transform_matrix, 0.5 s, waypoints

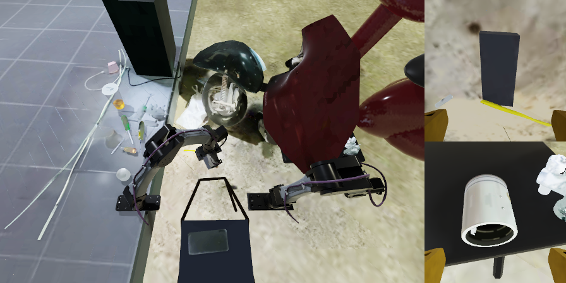R 165 -626 90, 88 -17 -44, -18 -98 3, 78. L 266 -17 -37, 3 3 -100, -42 91 2, 80. Camera -136 -27 896, 46 -1 -89, -2 -100 1
right matrix: 0.441 -0.179 0.879 0.165 -0.053 -0.983 -0.174 -0.626 0.896 0.030 -0.443 0.090; gripper: 0.078
left matrix: -0.907 -0.419 0.033 0.266 -0.418 0.908 0.034 -0.017 -0.044 0.017 -0.999 -0.037; gripper: 0.080

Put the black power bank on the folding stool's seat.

right matrix: 0.440 -0.179 0.880 0.165 -0.052 -0.983 -0.174 -0.626 0.896 0.031 -0.442 0.090
left matrix: -0.920 -0.392 0.000 0.270 -0.392 0.920 0.010 -0.013 -0.004 0.009 -1.000 -0.127
